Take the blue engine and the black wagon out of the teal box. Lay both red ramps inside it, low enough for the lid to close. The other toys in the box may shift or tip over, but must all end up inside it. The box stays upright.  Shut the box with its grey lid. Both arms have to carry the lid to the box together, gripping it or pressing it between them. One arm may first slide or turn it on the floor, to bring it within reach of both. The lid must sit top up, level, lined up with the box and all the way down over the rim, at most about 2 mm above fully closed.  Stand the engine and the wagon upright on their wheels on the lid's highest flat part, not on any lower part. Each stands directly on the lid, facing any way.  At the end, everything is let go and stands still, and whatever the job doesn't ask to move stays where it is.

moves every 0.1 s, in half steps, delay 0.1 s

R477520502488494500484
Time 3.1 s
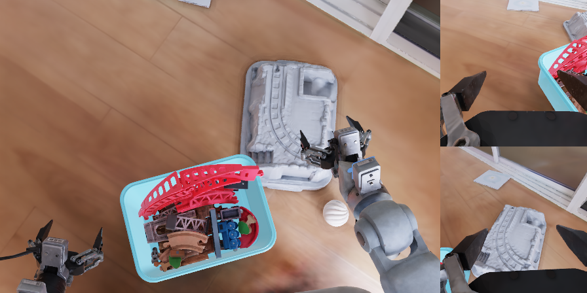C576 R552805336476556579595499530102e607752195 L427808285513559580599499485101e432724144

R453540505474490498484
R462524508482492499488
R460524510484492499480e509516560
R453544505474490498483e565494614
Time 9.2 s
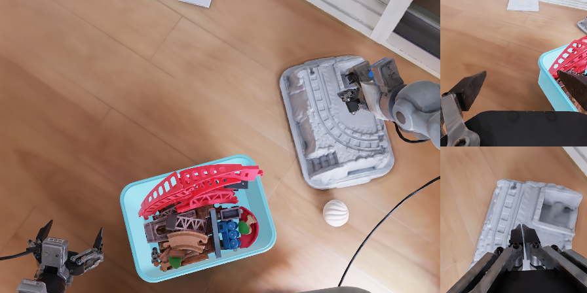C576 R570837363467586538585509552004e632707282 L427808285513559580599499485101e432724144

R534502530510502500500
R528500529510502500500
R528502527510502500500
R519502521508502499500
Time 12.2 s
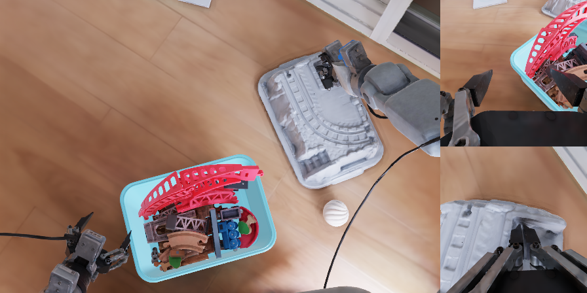C576 R557851384467583544581500559004e610724292 L446810286528566570589508456083e421723151

R454498509500494500500 L552500506499520506490
R452498511500492498500 L564508504496528510491
R454496509502494500500 L552498506497520506494
R452496507502494500500 L547498507499520506490
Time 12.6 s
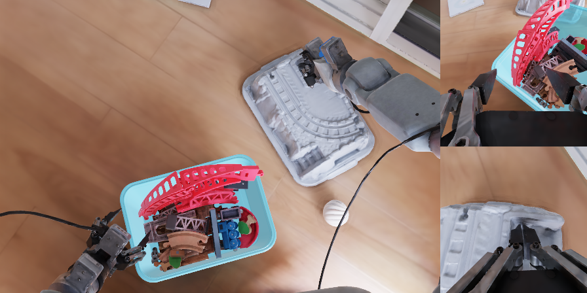C576 R546851385465583543578501563004e603726294 L457812286536569563580512442073e414724157

R448500506500492500500 L564504506496528510492
R455498505500492500500 L547500507497520506494
R457498503500494500500 L551498508499522506490
R453500503500494498500e471514504 L564506504496530510491
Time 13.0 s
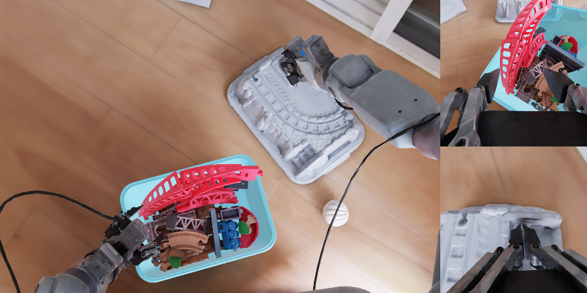C576 R537851385462583541575501567004e598727296 L467812287541573555570514430064e409727164

R453498501500494500500e478512501 L547498507499520506494
R450498496500494502500 L547498507499520506490
R450504494498492498500 L564506502496528512491
R454500495498494500500 L547500507499520506494
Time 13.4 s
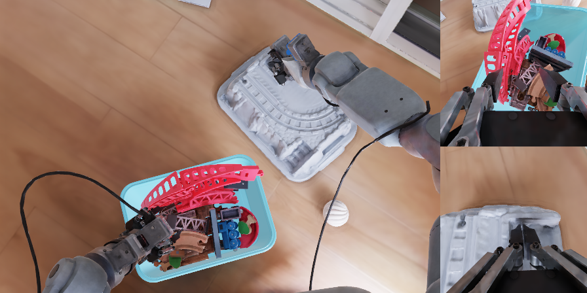C576 R528851385461583539571500570004e593729297 L478814287545577546555516418053e406732174

R450496494500494500500 L549498508499520506490
R450500494501492496500 L560510503496528512492
R455498493500492498500 L547502509499520506494
R453496493498494500500 L541512509499518508492
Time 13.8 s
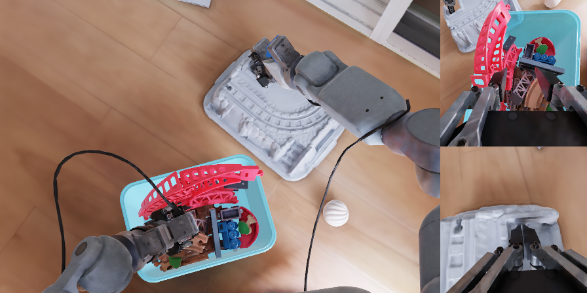C576 R517851383460584537567500574004e587730298 L489815288547580537540518410042e405738185

R458500495498494498500 L544526503498520512493
R452496494500492500500 L544518505501518508495e522534538
R466498495 L528524502503512509500
R482500499500498498500 L520526501503508509500
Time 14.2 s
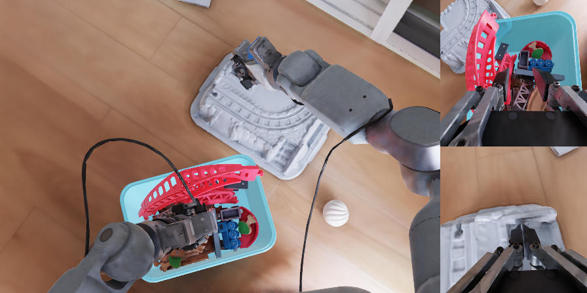C576 R508851381458584534564501577004e581730299 L496818289545584531527520406036e408744194

R478500497498496498500 L516526499501506508500
R480498497 L512522500501506506500
R488498502e493508495 L510518500501506504500e523518498
R489498502500498498500e495508495 L508516499e526518492
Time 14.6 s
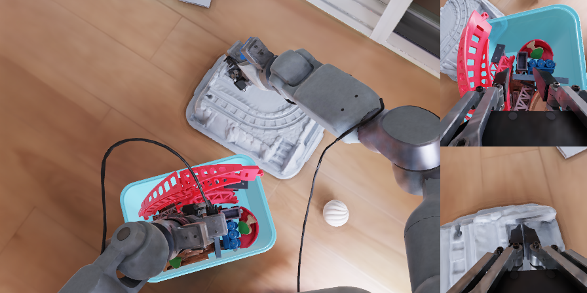C576 R505851381459585533563500578004e578730299 L500823289542585530521523405036e410747196

R486500498 L509514497499502504500
R486500498 L504516499501502506500
R488500496500498500500 L510512502501504504500
R492500497 L506510501e522514491
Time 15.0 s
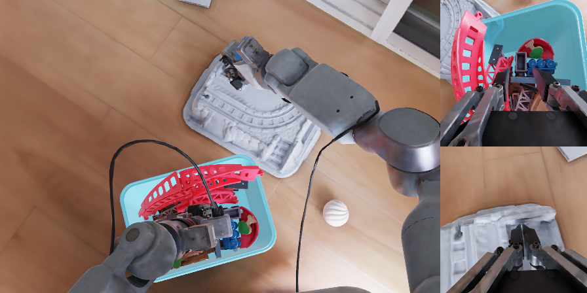C576 R502851381459585532562500579004e577731299 L501826289540586530519524405036e414750196

R494500499 L502506500e518510487
R496500499 L500504498
L498502500
L498502500
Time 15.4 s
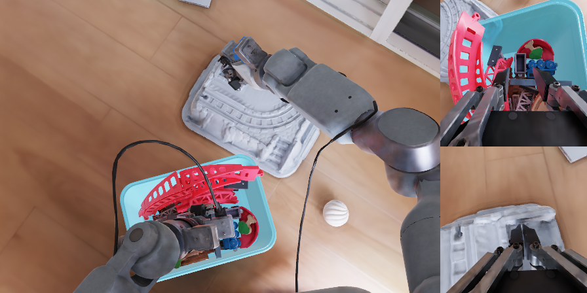C576 R501851380458585532561500579004e576731299 L502827289540587530518525405036e416752196

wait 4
L505524505499498508500
L511544510498496516500
L515532504498500512500
L511528506499500508500e545526499
L509530509498498510500e556530493
